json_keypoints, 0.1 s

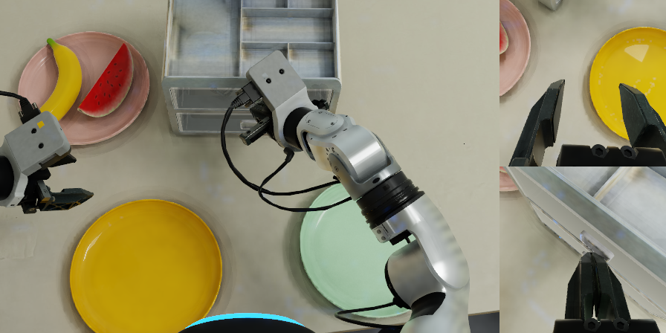R 423 1 106, 57 52 -63, 66 -75 -2, 0. L 307 219 139, 33 -57 -75, -86 -51 1, 49. Camera -1 -2 874, 41 1 -91, 2 -100 0
{"right": {"points": [354.6, -61.1, 182.3, 416.6, 9.0, 106.5, 429.8, -6.0, 106.0]}, "left": {"points": [267.4, 287.4, 229.3, 277.4, 200.9, 139.7, 337.1, 236.3, 139.1]}}

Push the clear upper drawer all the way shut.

{"right": {"points": [356.5, -61.5, 187.9, 420.5, 8.4, 113.6, 433.6, -6.7, 113.4]}, "left": {"points": [267.4, 287.3, 229.3, 277.3, 200.8, 139.7, 337.2, 236.2, 139.2]}}
